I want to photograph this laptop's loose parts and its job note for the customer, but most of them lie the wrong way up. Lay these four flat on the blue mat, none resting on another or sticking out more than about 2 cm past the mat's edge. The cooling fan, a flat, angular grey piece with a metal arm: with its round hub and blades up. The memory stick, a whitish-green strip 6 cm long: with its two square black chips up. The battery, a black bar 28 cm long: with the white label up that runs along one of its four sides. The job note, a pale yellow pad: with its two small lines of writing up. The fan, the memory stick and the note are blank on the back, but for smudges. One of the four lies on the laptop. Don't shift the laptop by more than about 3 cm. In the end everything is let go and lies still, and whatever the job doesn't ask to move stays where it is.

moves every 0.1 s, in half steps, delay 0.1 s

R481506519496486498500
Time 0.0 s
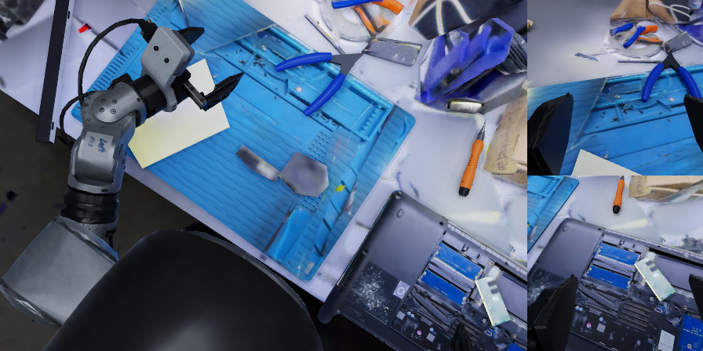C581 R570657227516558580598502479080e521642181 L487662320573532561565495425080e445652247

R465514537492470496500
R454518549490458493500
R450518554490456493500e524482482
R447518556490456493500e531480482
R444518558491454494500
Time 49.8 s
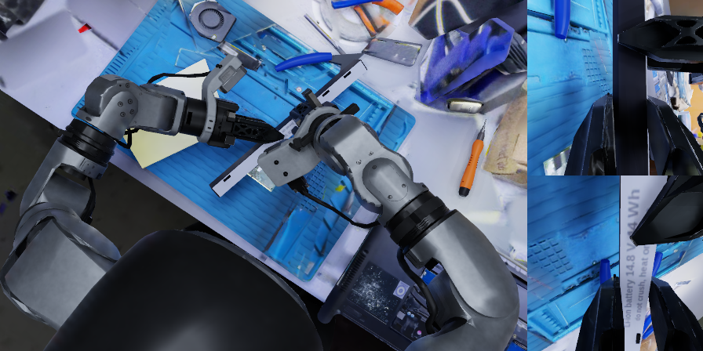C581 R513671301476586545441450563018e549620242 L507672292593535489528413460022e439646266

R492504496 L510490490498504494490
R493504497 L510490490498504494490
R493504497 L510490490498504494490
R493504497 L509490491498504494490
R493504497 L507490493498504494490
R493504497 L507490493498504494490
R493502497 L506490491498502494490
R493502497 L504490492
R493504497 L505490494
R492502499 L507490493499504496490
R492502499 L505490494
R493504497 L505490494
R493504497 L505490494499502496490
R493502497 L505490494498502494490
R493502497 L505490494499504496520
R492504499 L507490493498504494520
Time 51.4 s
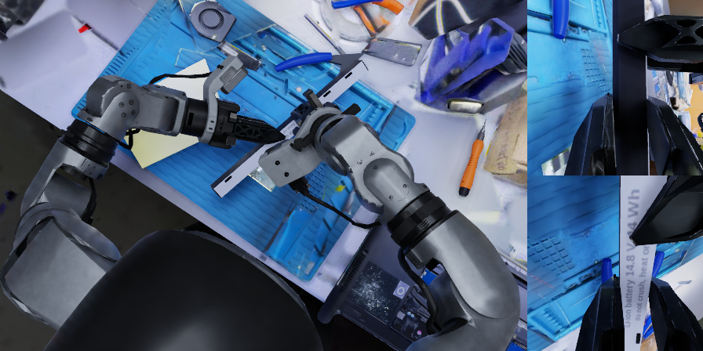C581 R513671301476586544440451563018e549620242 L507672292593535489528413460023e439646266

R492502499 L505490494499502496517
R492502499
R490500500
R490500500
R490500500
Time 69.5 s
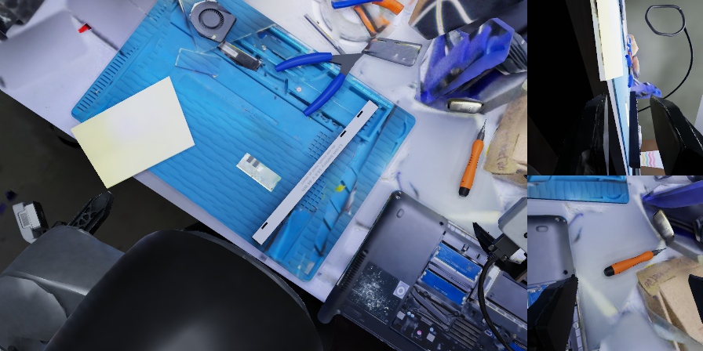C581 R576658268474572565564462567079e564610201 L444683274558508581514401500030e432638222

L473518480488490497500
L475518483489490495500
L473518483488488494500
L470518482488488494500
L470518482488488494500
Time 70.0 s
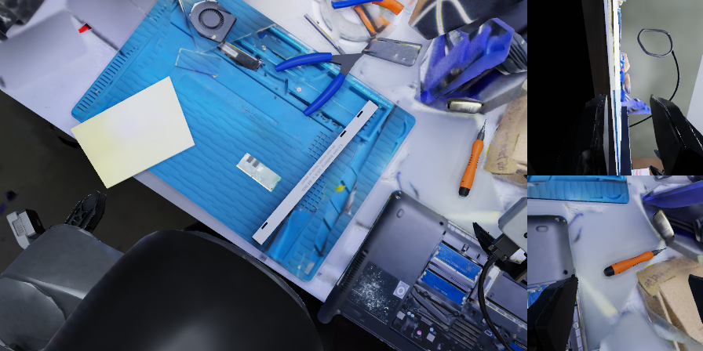C581 R576658268474572565564462567079e564610201 L440684274549503587505400501030e433640224

L477518482488492497500
L485516479487498502500
L489514481488502504500
L491512481489502505500
L490514480487502507500
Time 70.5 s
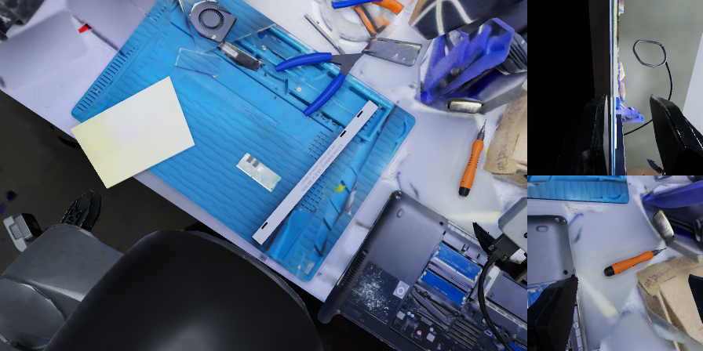C581 R576658268474572565564462567079e564610201 L438685275545501589500400502030e433641226

L490514480489502505500
L490516480487502507500
L489516478487502507500
L493514480487502507500
L492514479487502507500
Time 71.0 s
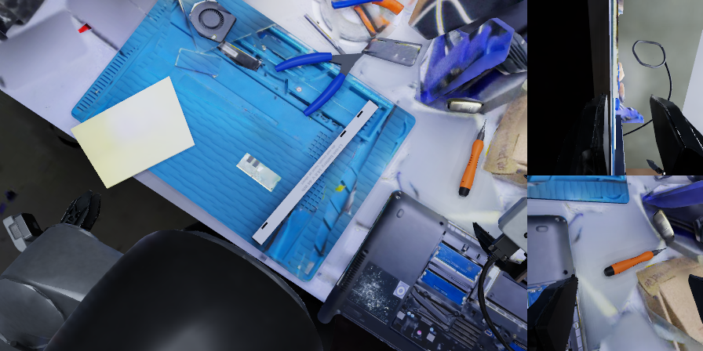C581 R576658268474572565564462567079e564610201 L438685275545501589500400501030e433641227

L490514480487502507500
L489514478487502507500
L489514478487502507500
L492522486481516509500
L494528492475530510500
L511532505475528510500
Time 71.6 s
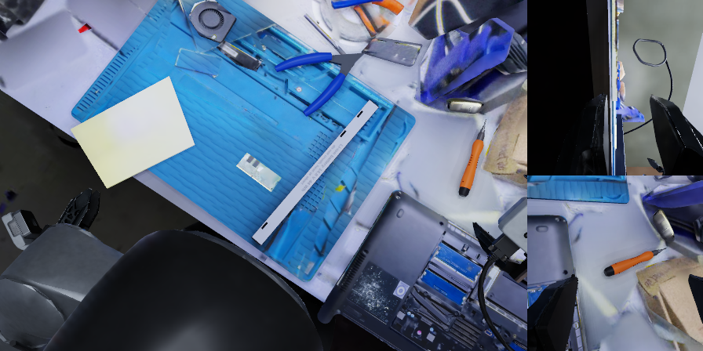C581 R576658268474572565564462567079e564610201 L437685276549502587501400502030e432641227

L524530512480516507500
L523526511485506506500
L513520508487504507500
L500516497489502505470
L496516488489502505470
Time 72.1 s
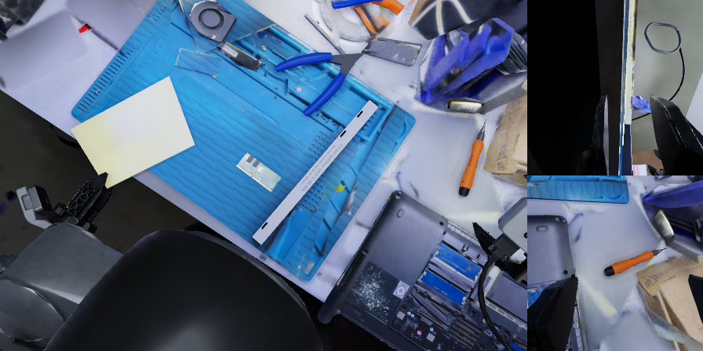C581 R576658268474572565564462567079e564610201 L442687282556507582503400507023e431642231

L493516483489502505483
L491520481489502508500
L491520481487502509500
L491520481487502509500
L491520481486502508496
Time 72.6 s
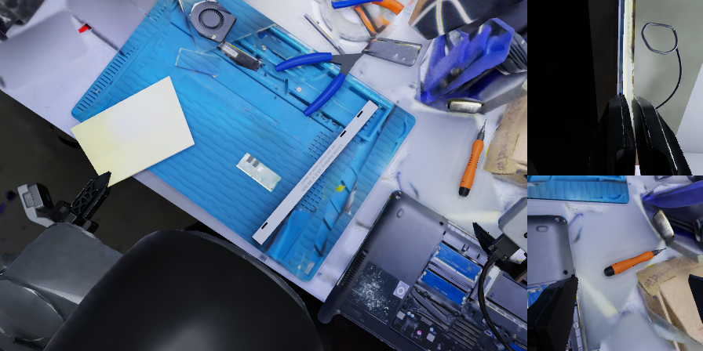C581 R576658268474572565564462567079e564610201 L443686282556506582502400505005e431642231

L490522480486502508496
L490502480486502508496
L490482480486502508496
L491464481489502508496
L493460483489502505496
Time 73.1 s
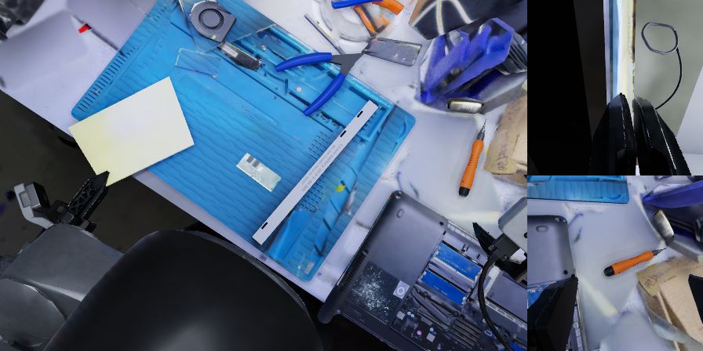C581 R576658268474572565564462567079e564610201 L443684282556508582503400508004e430640227

L493472490494502505496
L493492490494502505496
L491508487492500506496
L488512484490500507496
L488512484490500507496
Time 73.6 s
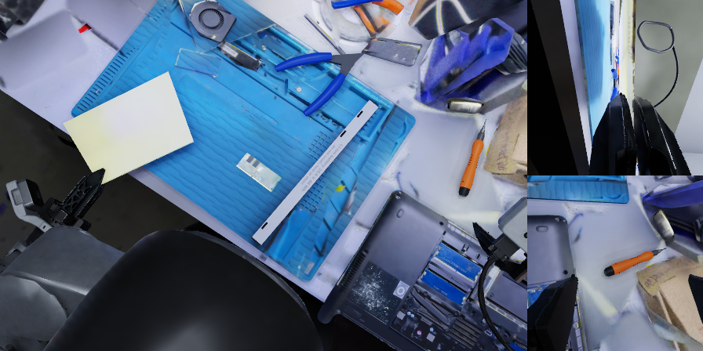C581 R576658268474572565564462567079e564610201 L443678282557508582503400507004e430637223

L487514485490500507496
L487512485492500506496
L488514484492500506496
L488512484492500506496
L488512484490502507496
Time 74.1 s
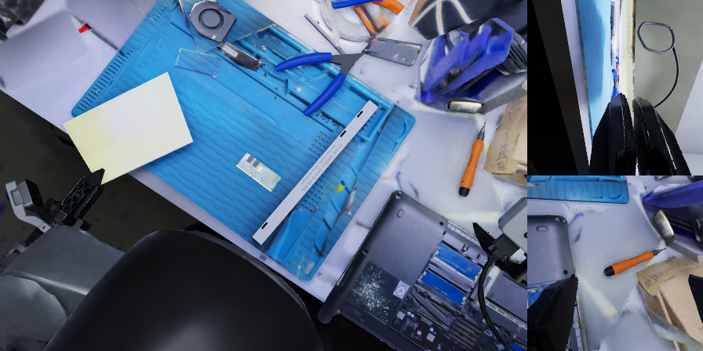C581 R576658268474572565564462567079e564610201 L443678282557508582503400508004e430637223

L489512485490502507496
L489512485490502507496
L487512485492500506496
L487512485492500506496
L487514485492500506496
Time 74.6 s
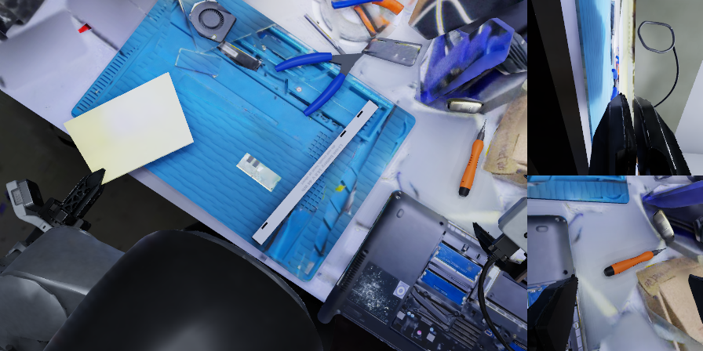C581 R576658268474572565564462567079e564610201 L443678282557508582503400508004e430637223

L488512484490502507496
L489512485491502509496
L489512485493502507496
L488512487492500506496
L487514485490500507496
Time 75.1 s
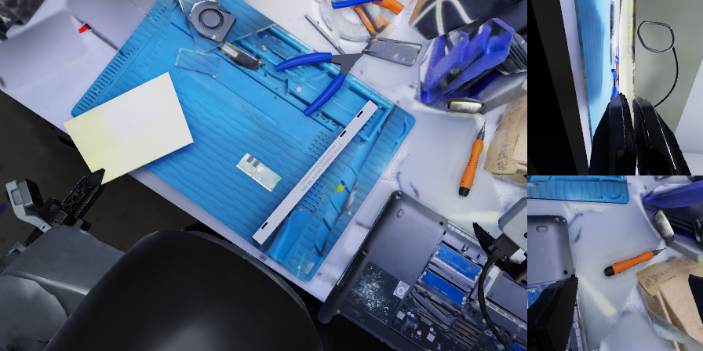C581 R576658268474572565564462567079e564610201 L443678282557508582503400508004e430637223

L489514485490502507496
L489514485490502507496
L489512485492502506496
L489512485492502506496
L495498496498508521496
L503484508504514536496
L506472515510518547496
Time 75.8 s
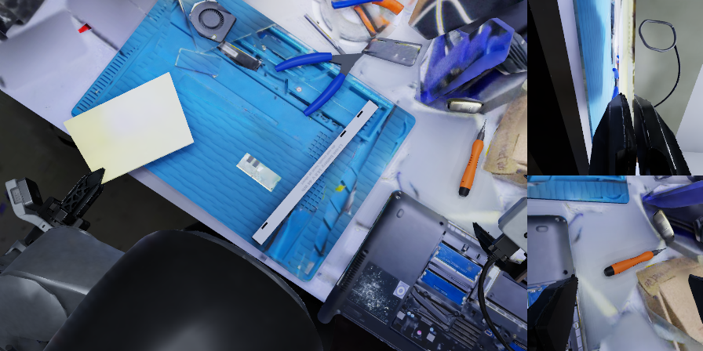C581 R576658268474572565564462567079e564610201 L444677283558509581507400506004e430636222

L509470519508518549496
L509472519509518550496
L510474517511516549496
L507478517512516551496
L507480517513516552496
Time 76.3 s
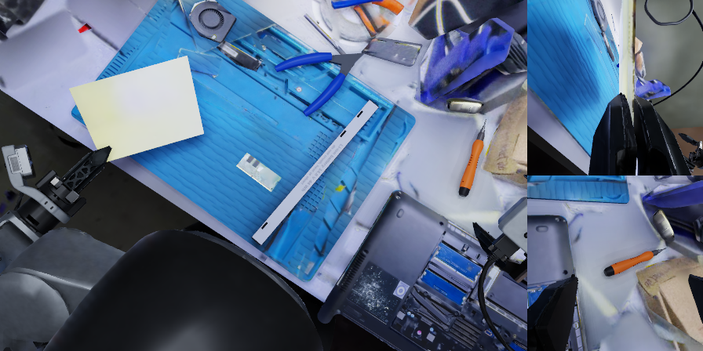C581 R576658268474572565564462567079e564610201 L448668289564518575536407491004e428632219

L506482515515516551496
L507482517515516551496
L507484517516516550496
L507486517518516551496
L506488515520514552496
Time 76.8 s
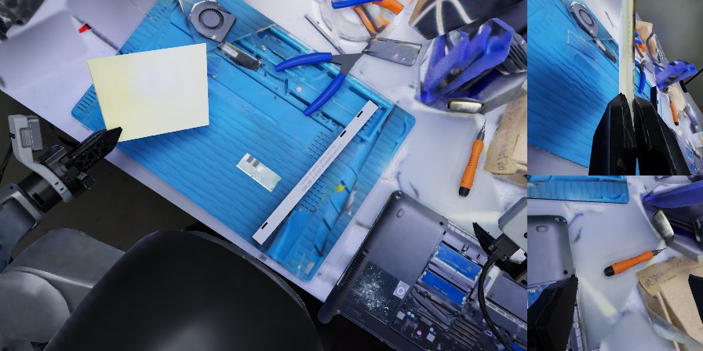C581 R576658268474572565564462567079e564610201 L454661293566526570559424472004e427630219

L506490515520514552496
L505492516522512551496
L506492518522512551496
L506494518524512550496
L509494516525514548496
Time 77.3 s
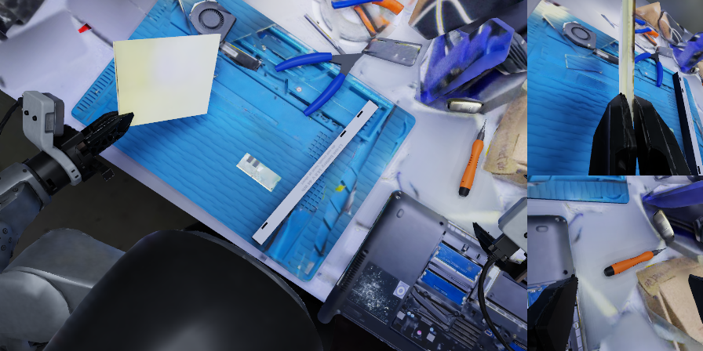C581 R576658268474572565564462567079e564610201 L458656297565534568574452453004e425630221

L508498514526514546496
L508500514527514544496
L508502514530512545496
L509502513530512545496
L508504511532514544496
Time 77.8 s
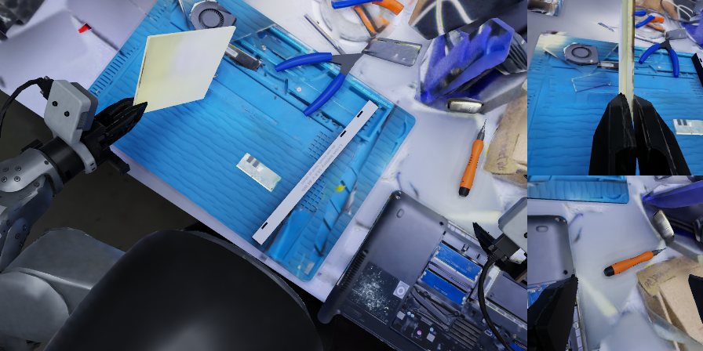C581 R576658268474572565564462567079e564610201 L463654300563538567576483438004e423630224

L508504511532514544496
L507508510533514543496
L509508509535516541496
L506510505537516540496
L504512505538516539496
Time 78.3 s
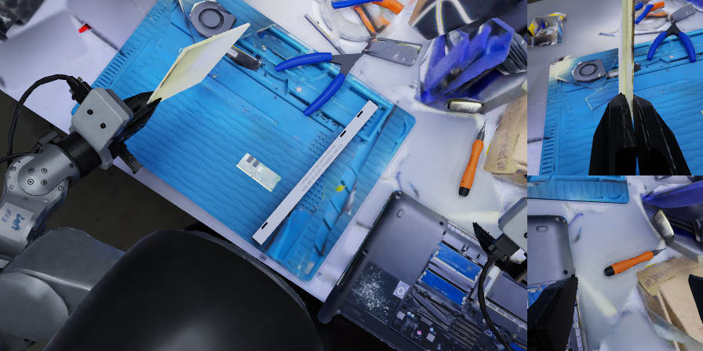C581 R576658268474572565564462567079e564610201 L467654302563538568568517428004e422631226

L502516503537516537496
L503518500539516536496e490490507
L502520496539518536496
L503520493539520533496
L499524491539520533496
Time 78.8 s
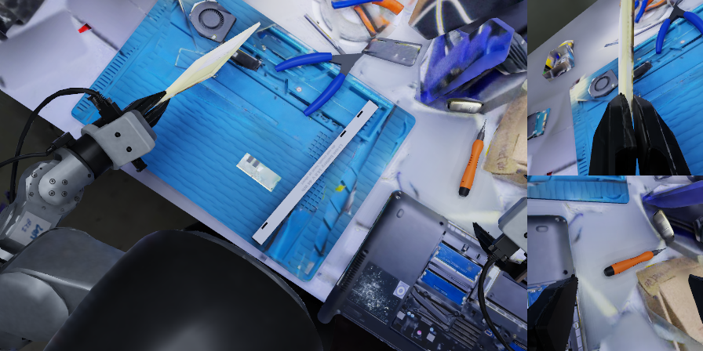C581 R576658268474572565564462567079e564610201 L470656302564533570551550430004e421630227

L495526489539520533496
L495526486540522531496
L493528483538522529496
L489530481540524528496
L485532479538524529496
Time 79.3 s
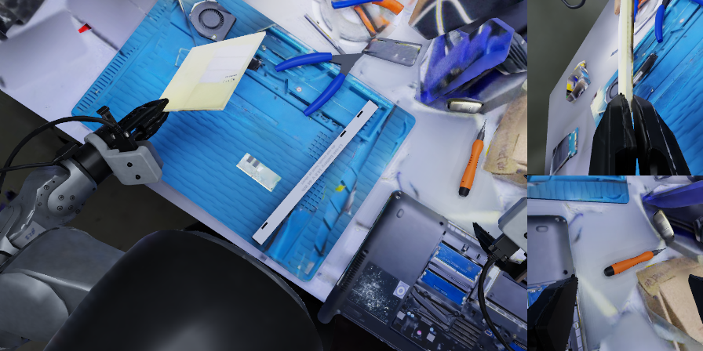C581 R576658268474572565564462567079e564610201 L469660301567526569532574441004e421631228

L481534477540524528496
L475536476539524526496
L468538474538526525496
L463538470536526526496
L456540467536526526496
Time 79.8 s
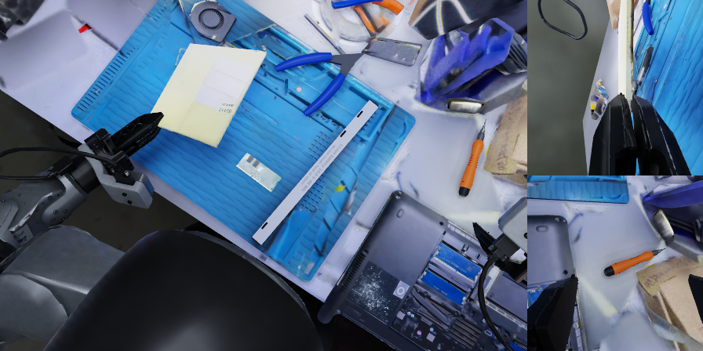C581 R576658268474572565564462567079e564610201 L466665298576517563508593465004e420632233

L452542468536526526496
L453546470529522523496
L458546473521518519496
L466542477515514514496
L473532480511510512496
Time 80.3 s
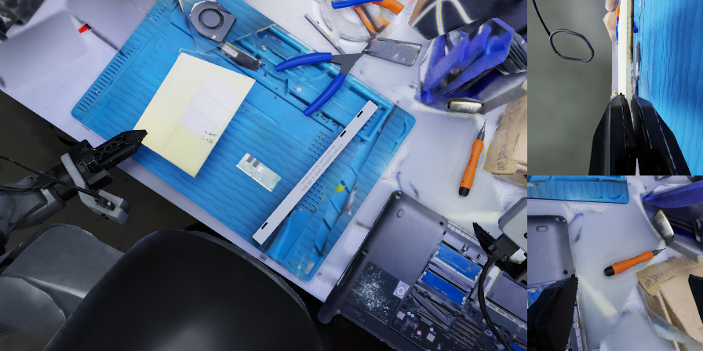C581 R576658268474572565564462567079e564610201 L459672294583512555493599489004e420633238

L480530482504506509496
L485526486500504507496
L487528489499502506496
L486526488499502506496
L488526487497502507496
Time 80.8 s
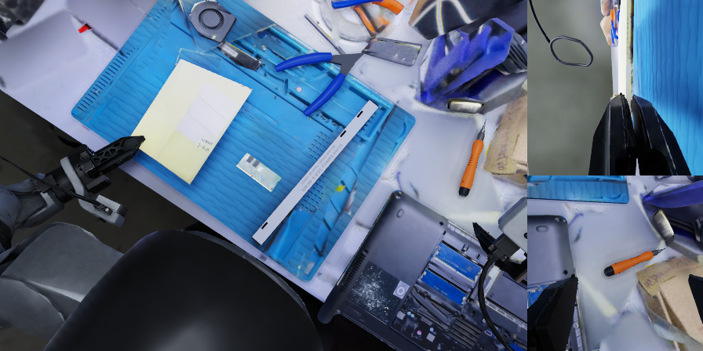C581 R576658268474572565564462567079e564610201 L458677293584512553490599493004e420635241

L489526485496502505496
L489522488
L488516487
L488510487498502504496
L489508488
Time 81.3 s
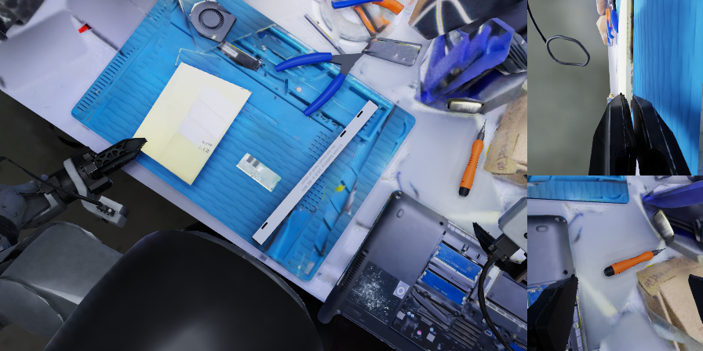C581 R576658268474572565564462567079e564610201 L457679293584512554490599493004e422637242

L491508487498504504496
L491508487497504507496
L491508487497502507496
L489508488499502506496
L487506489
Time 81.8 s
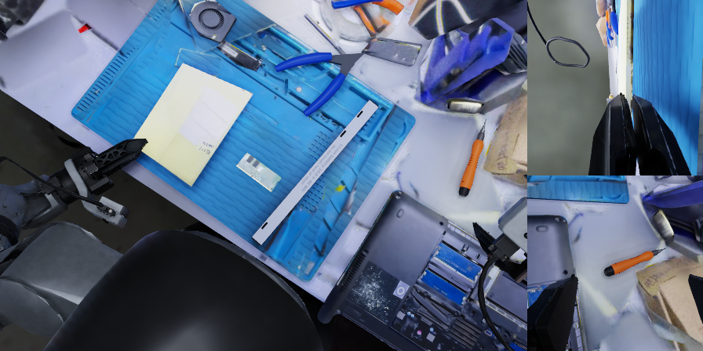C581 R576658268474572565564462567079e564610201 L458680293584512553490599493004e422637242

L486506488
L489506488
L489508488
L489508488
L489508488
L489514488
L489522488
L490520490498502504514
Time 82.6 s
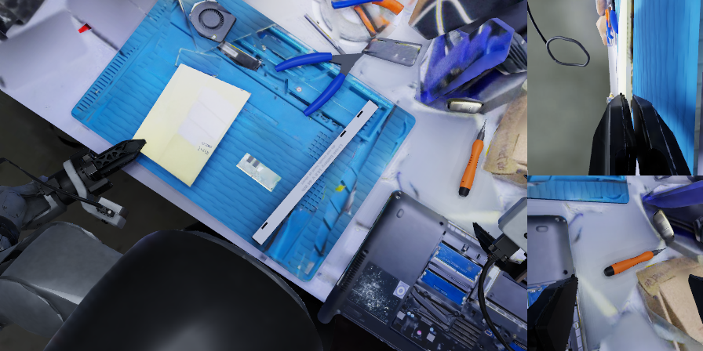C581 R576658268474572565564462567079e564610201 L457680293584512553490599494004e422637242

L493514490497502502510
L493510490495502504507
L493508490496502505500
L493506490
L493506490
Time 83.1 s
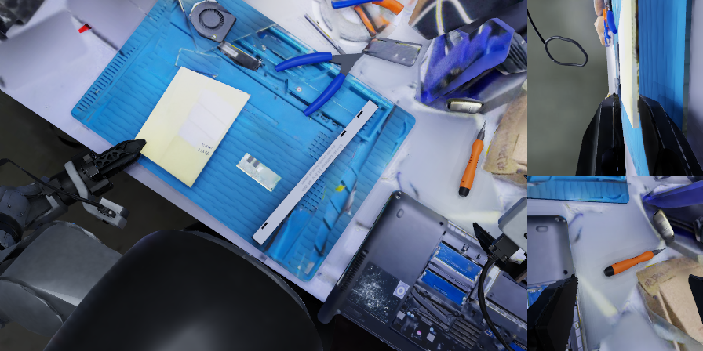C581 R576658268474572565564462567079e564610201 L457682293584512553490599493014e422638243

L476506480
L459506471
L450490465496502505531
L450472465496502505531
L466430477500502500540
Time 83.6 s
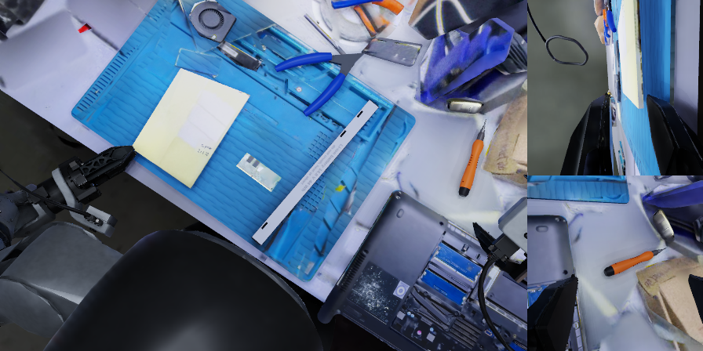C581 R576658268474572565564462567079e564610201 L452681289584513553489599493033e420635242

L481398494503500498539
L500380517507502493527e463420480
L511378529507504490510e470426497
L509420526506502491500
L501464512
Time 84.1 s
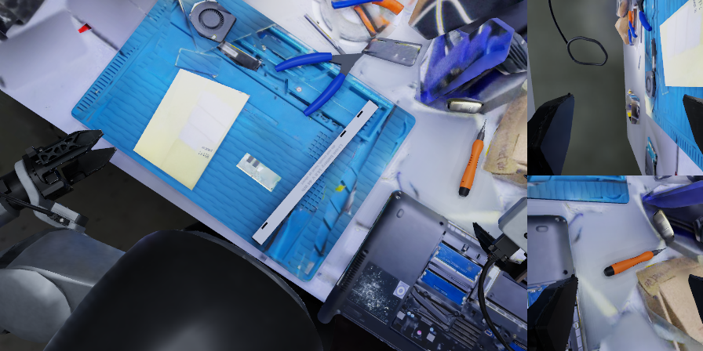C581 R576658268474572565564462567079e564610201 L450659289585509551492600496078e413621237

L495494504
L493500500
L492502499
L492502499
L492504499
